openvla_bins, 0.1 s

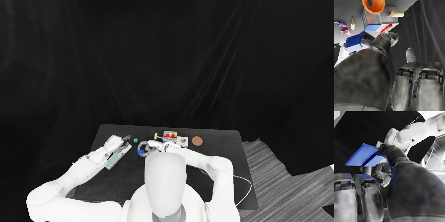R -174 270 1106, -88 47 -10, 42 64 -65, 28, tips -34 -76 201, -33 -112 199, -19 -75 100, 0 -79 94, 18 -86 82. L -258 202 1126, 45 2 89, 17 -98 -6, 28, tips -44 76 198, -43 113 197, -27 76 99, -7 78 93, 13 87 85. Camera 1209, 0 -64 -77

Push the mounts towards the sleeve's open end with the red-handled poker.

121 135 124 140 132 121 39 128 128 128 128 128 128 128 128 128 128 128 128 128 128 128 110 127 139 116 124 104 80 128 128 128 128 128 128 128 128 128 128 128 128 128 128 128
